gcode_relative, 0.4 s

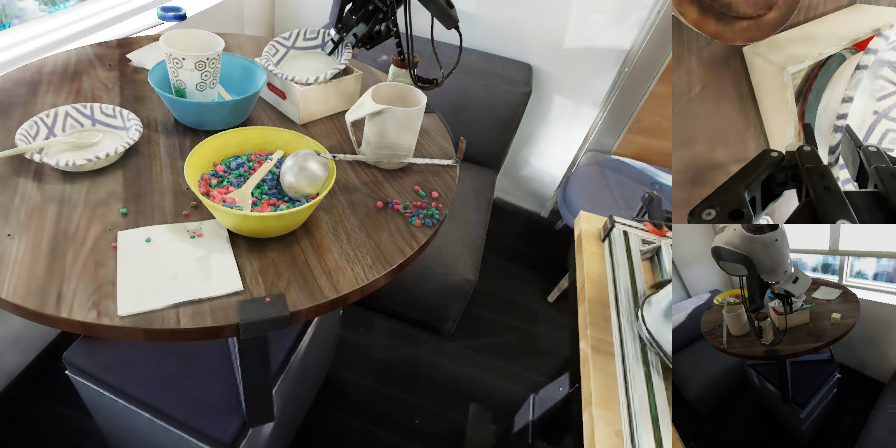R 619 -205 81, 46 31 -83, 55 64 54, 21. Camera 362 524 382, 21 -71 -67, -92 -37 10

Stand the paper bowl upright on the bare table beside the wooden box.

G91 G1 X0.1 Y0.5 Z0.2 A0.0 B0.0 C0.0 S21.9
